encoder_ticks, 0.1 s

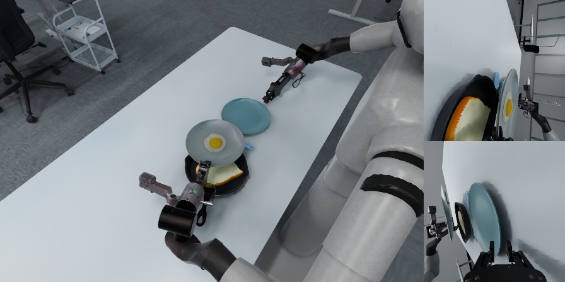R joints 33 65 -63 -74 114 52 28, 401 -242 35, 22 84 -50, -13 -49 -86, 21. L joints 1 54 12 -91 -126 60 4, 389 200 90, 32 -85 -41, 15 -38 91, 3. Camera 127 537 788, 35 -48 -80, -81 -59 0
2428,2791,1330,1211,3348,2644,2362,21,2063,2666,2185,1011,619,2734,2093,3

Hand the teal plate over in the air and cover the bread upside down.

2425,2764,1327,1213,3357,2629,2336,20,2063,2666,2185,1011,619,2734,2093,0
